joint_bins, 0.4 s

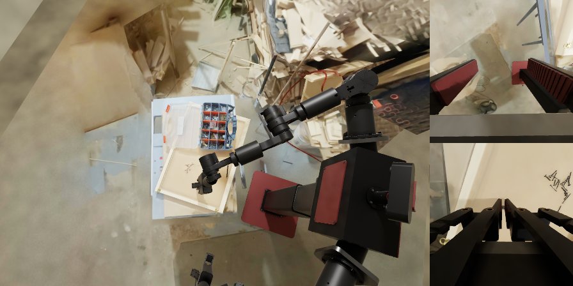R joints -9 110 102 -10 -6 67 17, 533 121 55, 22 11 -97, 42 -91 -1, 6. L joints 49 72 -97 -114 -49 142 -50, 378 450 167, 3 -5 -100, -2 -100 5, 86. Camera 421 185 1273, 8 -26 -96, -95 -31 0

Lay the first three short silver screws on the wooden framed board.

126 130 140 126 116 127 127 7 128 128 128 128 128 128 128 255
